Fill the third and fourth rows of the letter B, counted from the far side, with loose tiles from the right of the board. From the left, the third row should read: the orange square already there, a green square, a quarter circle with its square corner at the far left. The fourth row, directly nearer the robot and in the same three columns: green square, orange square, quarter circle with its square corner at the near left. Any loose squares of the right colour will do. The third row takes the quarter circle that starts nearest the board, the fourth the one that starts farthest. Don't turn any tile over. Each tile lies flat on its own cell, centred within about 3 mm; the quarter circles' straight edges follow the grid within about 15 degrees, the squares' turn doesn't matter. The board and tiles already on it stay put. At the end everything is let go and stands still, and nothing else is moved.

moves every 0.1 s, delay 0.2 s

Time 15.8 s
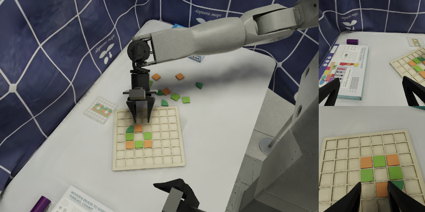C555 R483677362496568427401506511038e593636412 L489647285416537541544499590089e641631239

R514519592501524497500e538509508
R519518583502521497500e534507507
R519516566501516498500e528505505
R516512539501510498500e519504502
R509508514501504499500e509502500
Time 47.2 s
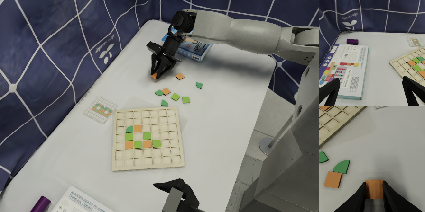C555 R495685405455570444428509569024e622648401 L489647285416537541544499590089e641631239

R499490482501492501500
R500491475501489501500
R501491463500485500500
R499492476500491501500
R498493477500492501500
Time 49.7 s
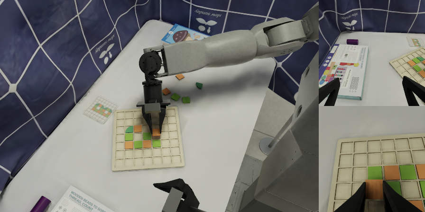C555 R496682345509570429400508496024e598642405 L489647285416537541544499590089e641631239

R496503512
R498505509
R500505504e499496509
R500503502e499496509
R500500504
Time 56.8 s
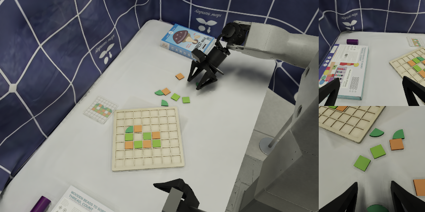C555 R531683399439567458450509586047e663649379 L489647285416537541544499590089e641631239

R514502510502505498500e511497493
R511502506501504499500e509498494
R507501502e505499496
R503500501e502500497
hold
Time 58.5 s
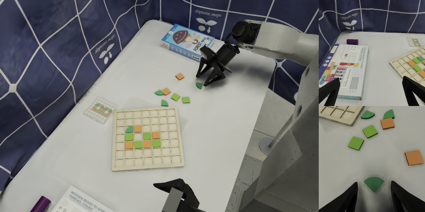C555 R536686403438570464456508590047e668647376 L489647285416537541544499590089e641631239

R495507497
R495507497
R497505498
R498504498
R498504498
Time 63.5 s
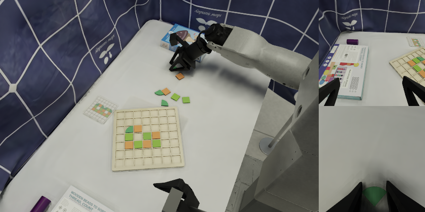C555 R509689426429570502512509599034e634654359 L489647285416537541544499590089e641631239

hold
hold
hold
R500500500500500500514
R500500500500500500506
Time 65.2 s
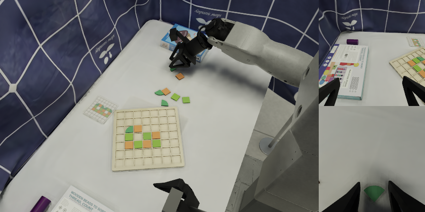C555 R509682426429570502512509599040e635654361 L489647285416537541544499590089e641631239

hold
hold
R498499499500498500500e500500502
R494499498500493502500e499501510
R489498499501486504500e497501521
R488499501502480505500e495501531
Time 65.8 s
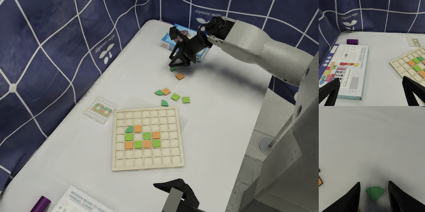C555 R508682425428569498507510599040e635654364 L489647285416537541544499590089e641631239

R491500503502476504500e494500539
R497502505502473503500e493498544
R505504509503471501500e492496546
R513505513504471498500e492494545
R519505516503474496500e493493542
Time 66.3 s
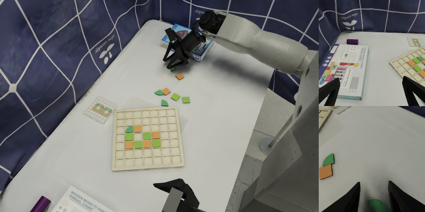C555 R506682423431564466462508592040e633653379 L489647285416537541544499590089e641631239

R520504517503478496500e494493536
R518504517503483496500e496494528
R512503512502489497500e497496518
R505501505501496499500e498498507
hold
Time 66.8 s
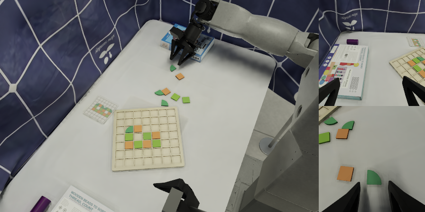C555 R515685429451570448433508574040e630651394 L489647285416537541544499590089e641631239

hold
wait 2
R497503496
R495506493
R495507492
R495507493e503498507
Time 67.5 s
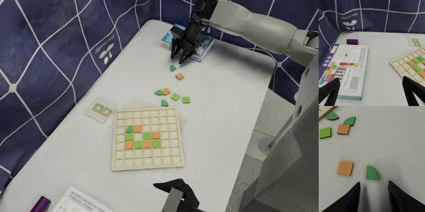C555 R515685428452570448432508573040e630650396 L489647285416537541544499590089e641631239

R497505496e505497510
R499505499
R499504504
R499504501
R499503500
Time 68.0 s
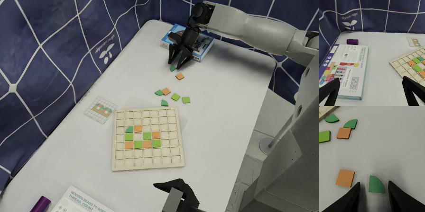C555 R513688425452570447432508573040e631650396 L489647285416537541544499590089e641631239

R499503499e503498507
R499502499e503498508
hold
R501500506
R501500504
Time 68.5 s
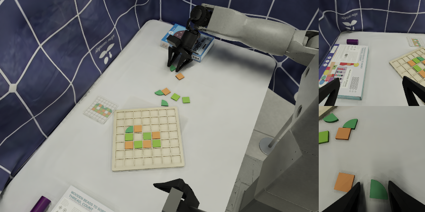C555 R512689423452570447431508572040e631650397 L489647285416537541544499590089e641631239

R501500503
R500499502
hold
hold
hold
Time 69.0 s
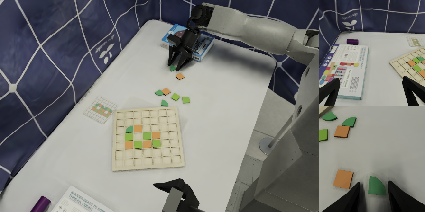C555 R512689424452570447432508573040e631650398 L489647285416537541544499590089e641631239

R501501501e500500501
R501501503e500499503
R501500504e500499503
R501500503e500499502
hold
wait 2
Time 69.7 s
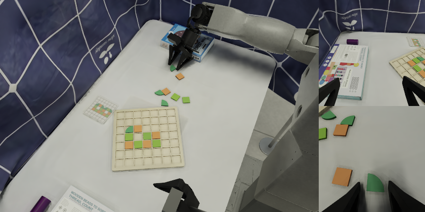C555 R512689425452570447432508573040e632650398 L489647285416537541544499590089e641631239

hold
R500500500500500500477
R500500500500500500477
R500500500500500500489
R500500500500500500494
R500500500500500500494
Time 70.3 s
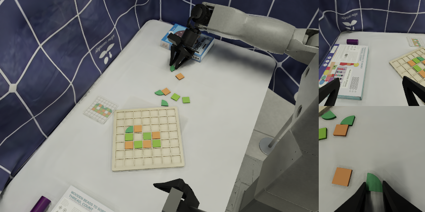C555 R512689425452570447432508573024e632650399 L489647285416537541544499590089e641631239

R500500500500500500494
R500500500500500500504
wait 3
R500493500
R500487500
R500481501
R500478501
R500486501e504497510
R500494500e504497508
hold
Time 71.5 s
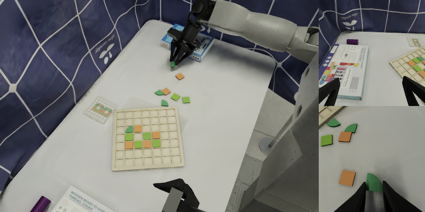C555 R512682425452570447432508573024e632649400 L489647285416537541544499590089e641631239

hold
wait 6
R498499498e499500500
R493499494500501502500e500500499
R487498487499503504500e502501497
R482497480499505505500e503502495
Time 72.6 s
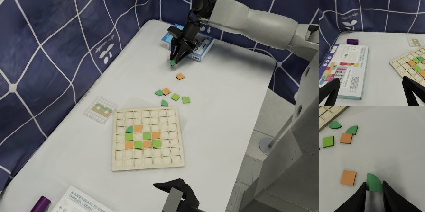C555 R512682425451570448433507574024e633649401 L489647285416537541544499590089e641631239

R479496474499507505500e504502493
R478497468498509505500e506503491
R478497463497510505500e506503490
R479497460497510505500e507503489
R481497457497511504500e507503488
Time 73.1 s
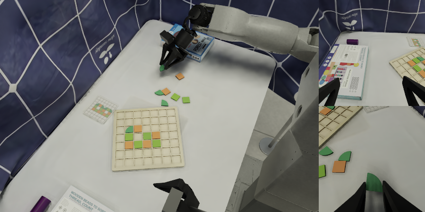C555 R499679413437564456444502583024e635650399 L489647285416537541544499590089e641631239

R485497456496512502500e507503487
R490499454496511501500e508503487
R494501454497511499500e509503487
R499502454498511498500e509502488
R503502455498510497500e509502488
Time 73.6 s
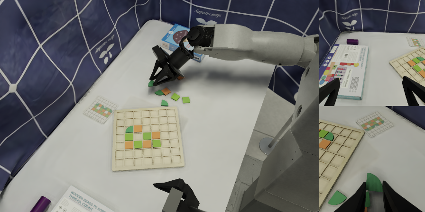C555 R492678395427560467461504592024e638651394 L489647285416537541544499590089e641631239

R508503457498509496500e509502488
R511504461499508495500e508502488
R513504463499506494500e508501489
R514504466499505494500e507501491
R514503472500504495500e506501492
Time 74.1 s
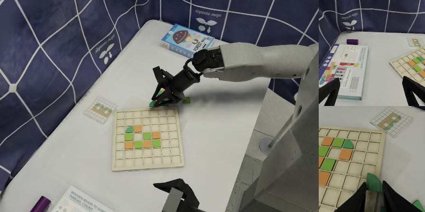C555 R495681372427565479479508597024e642652388 L489647285416537541544499590089e641631239

R512502478501503496500e506500494
R510501483500502497500e505500495
R506500489e503500497
R502500496e501500498
hold
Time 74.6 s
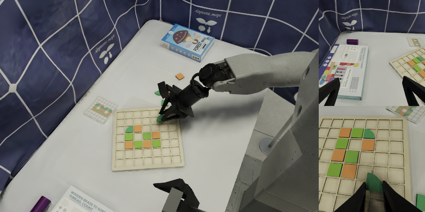C555 R500682361431570483484509598024e644652385 L489647285416537541544499590089e641631239

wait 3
R496504496
R493506494
R491507493
R492506493
R492504496e491500505
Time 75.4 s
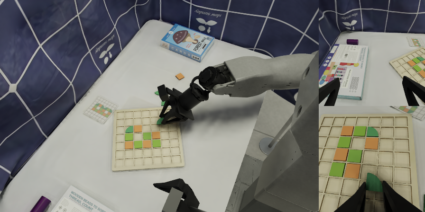C555 R499684359431570482484510598024e644652384 L489647285416537541544499590089e641631239

R493504497e492500508
R495502498
R497503502
R497505501
R497505500
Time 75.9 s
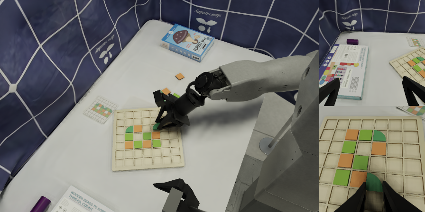C555 R496685357431570482484510598024e640652385 L489647285416537541544499590089e641631239

R497503500e495499510
R498501499e496499510
hold
R499501507
R500502504
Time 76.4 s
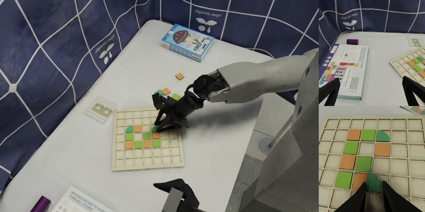C555 R495686355431570481484510598024e639652386 L489647285416537541544499590089e641631239

R500502503
R500501503
R500500502
hold
hold
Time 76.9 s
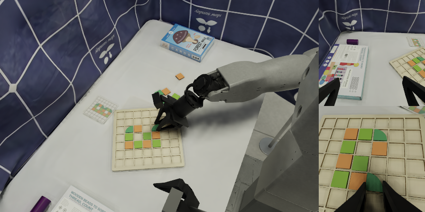C555 R495687356431570482484510598024e639652387 L489647285416537541544499590089e641631239

hold
Re499500500
R500499502e500500501
R500500502e500500502
Re500500501
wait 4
R500500498e500500499
R501500496e500500499
R501500495e500500499
R501500497e500500499
R501500497
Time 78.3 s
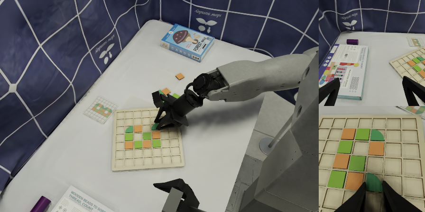C555 R495687357431570483485509598024e639652387 L489647285416537541544499590089e641631239

R501500498
R500500498
R500500498
R500500498
hold
hold
hold
hold
Re500500499
R501500499e500500499
Re500500499
Re500500499
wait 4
R500499499501500500515
R500500499501500500515
R500500499500500500511
hold
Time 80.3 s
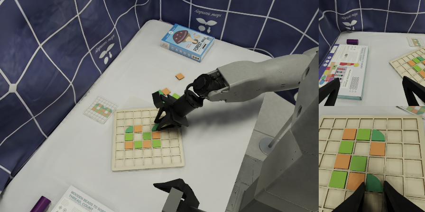C555 R495686357431570483485509598036e639652387 L489647285416537541544499590089e641631239

hold
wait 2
R500494500
R500487500
R499480500
R499477501
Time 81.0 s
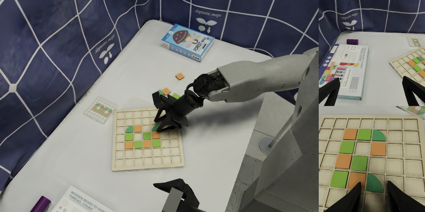C555 R496685356431571483484508598037e639652387 L489647285416537541544499590089e641631239

R499485501e497499509
R498494500e497499509
R499500501
R499500505
R499501505
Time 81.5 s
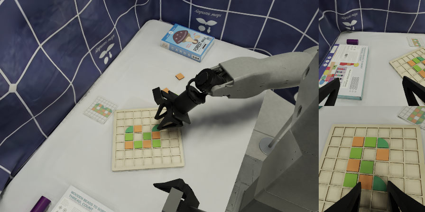C555 R496679355431570482484510598037e639652388 L489647285416537541544499590089e641631239

R499500504
R499500503
hold
hold
hold
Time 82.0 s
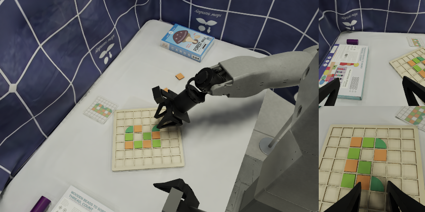C555 R495679355431570483484509598037e638652388 L489647285416537541544499590089e641631239

R500500501e501500500
R498499503500499501500e501500500
R496499507499498502500e501500501
R494499512499496503500e501499502
R494499515499495504500e501499503
R495499517500494504500e502499504
R497500518500492504500e502499504
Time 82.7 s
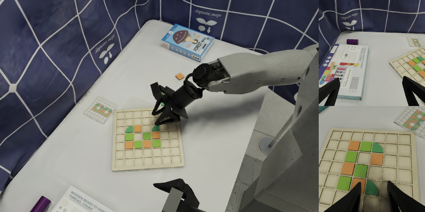C555 R493678360429566478479510597037e638652389 L489647285416537541544499590089e641631239

R499502519500491503500e502499504
R502504522500490502500e502499505
R505505522501489501500e502499505
R508507523502489500500e502499505
R512509522502489499500e503499505
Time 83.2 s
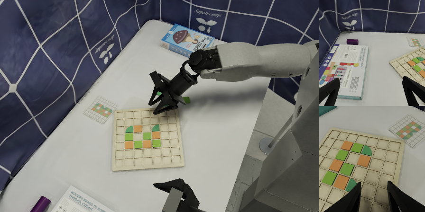C555 R492677370430562465461508592037e639651392 L489647285416537541544499590089e641631239

R515510521502488497500e503499504
R518511522502489496500e503499504
R517510521502491496500e502499504
R517509517502492496500e503499503
R516509513502493496500e502499502
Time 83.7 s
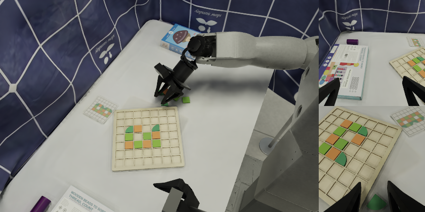C555 R499681381441566454444507582037e639651394 L489647285416537541544499590089e641631239

R513507510501494497500e502499502
R508505506501497498500e501500501
R504503503e501500500
R502502499
R502501498
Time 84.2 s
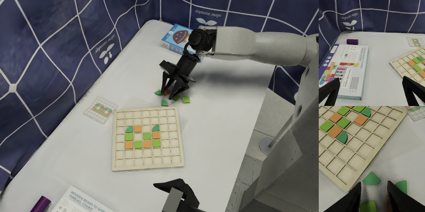C555 R504683385447570451438507578037e640650395 L489647285416537541544499590089e641631239

R501501498
R501501498
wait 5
R498503496500500500468
R496506493499500500468
R495507492499500500482
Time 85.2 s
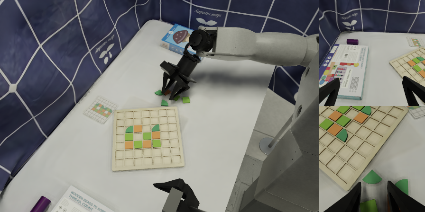C555 R505684385448570451438507578025e640650395 L489647285416537541544499590089e641631239

R495506491
R496503494500499500506
R496503497
R495503498
R496503498
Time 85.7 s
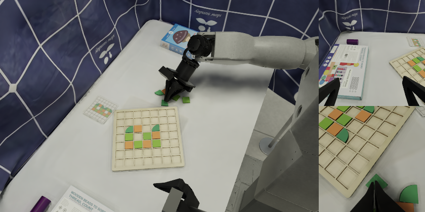C555 R504687382449570451437509577002e639651393 L489647285416537541544499590089e641631239

R497503497
R497504499
R497503500
R498502500
R499502499
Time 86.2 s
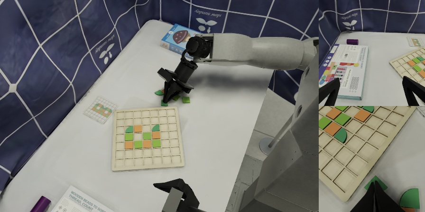C555 R502688382448570450437508577002e638651393 L489647285416537541544499590089e641631239

hold
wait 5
R496500503
R491500504
R487501507
R484501509
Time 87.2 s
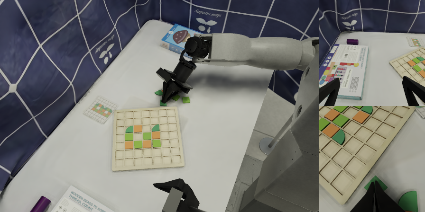C555 R501688382448569450437508577002e636651393 L489647285416537541544499590089e641631239

R484501509
R485500508
R489500505
R493500503
R497496501
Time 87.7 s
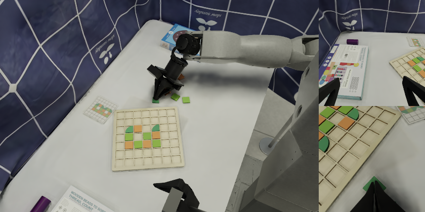C555 R494688386448570451437508577002e629651394 L489647285416537541544499590089e641631239

R499491500
R502491502
R504491504
R505492505
R506494507
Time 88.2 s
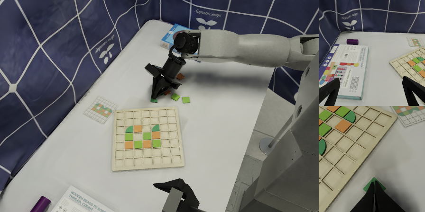C555 R493686386448570451437508577002e628651395 L489647285416537541544499590089e641631239

R506494508
R504495505
R502496503
R501496501
R501496501
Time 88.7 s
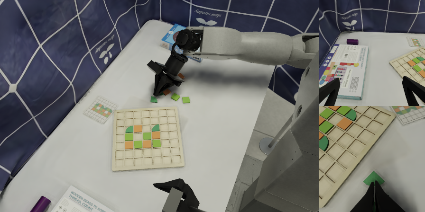C555 R495686388448570451437508578002e630650396 L489647285416537541544499590089e641631239

R501496501
R501497501
R500499501
hold
hold
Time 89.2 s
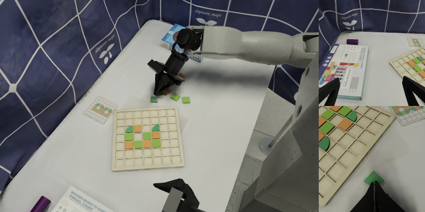C555 R495685388448570451437508577002e630650396 L489647285416537541544499590089e641631239

hold
R498503498500500500540
R497506497500500500540
R496508496500500500534
R496507496500499500514
R496506493500499500505
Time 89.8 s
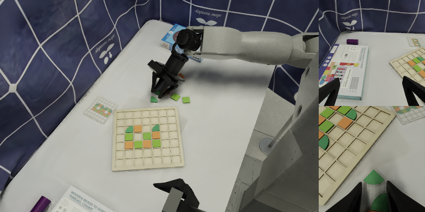C555 R495687389448570451437508578044e630650396 L489647285416537541544499590089e641631239

R494505494
R495503495
R496503496
R497502497
R497502498
